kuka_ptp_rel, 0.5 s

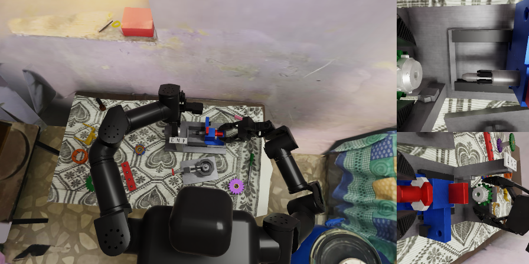R joints -27 -39 31 -94 -15 16 71, 451 -83 86, -1 86 -50, 100 1 0, 41. L joints -98 24 -114 -82 35 52 -76, 446 133 79, -36 -2 -93, -93 -2 36, 70. Camera 68 15 1243, 32 1 -95, 6 -100 1

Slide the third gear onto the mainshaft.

R: PTP_REL {A1 7.13, A2 -7.84, A3 -5.32, A4 -5.89, A5 -4.29, A6 -2.69, A7 1.14}
R: GRIP(56.6)
L: PTP_REL {A1 -7.32, A2 6.47, A3 -0.50, A4 -7.41, A5 -4.04, A6 -5.57, A7 -0.11}
L: GRIP(70.1)
